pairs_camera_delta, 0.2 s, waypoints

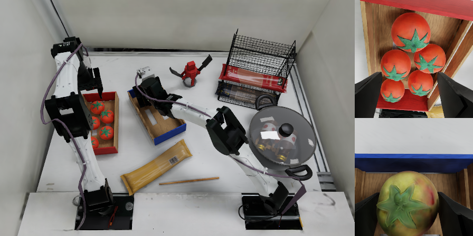R -138 -107 1096, -44 -41 80, 87 -43 25, 67. L -356 -88 999, -3 41 91, 96 -25 14, 69. Camera 951, 1 -49 -87

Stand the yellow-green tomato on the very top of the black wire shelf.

R: position x=+1 y=+0 z=-1 rotation rx=+0.0 ry=+0.2 rz=-0.3 grip=-12 | L: position x=+0 y=+0 z=+0 rotation rx=-0.2 ry=-0.1 rz=+0.6 grip=-1
